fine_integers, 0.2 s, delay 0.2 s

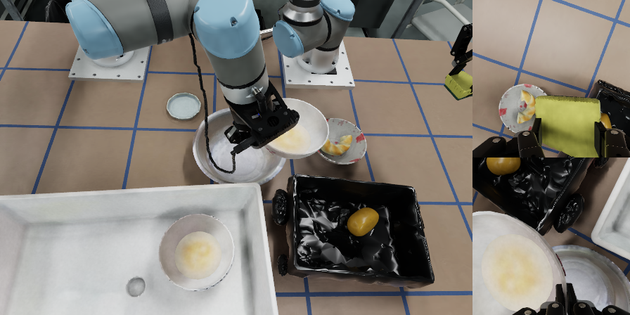R 517 107 266, -7 27 -96, 48 -83 -27, 6. L 435 506 366, 0 0 -100, 94 35 0, 47. Camera 870 18 798, -50 6 -86, 1 100 6
51709,10673,26604,-27616,-7232,-17,610,43518,50628,36645,-17941,-25745,16,4710

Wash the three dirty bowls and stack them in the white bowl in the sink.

49467,9493,26999,-27670,-6188,1070,13,43525,50624,36654,-17944,-25751,2,708
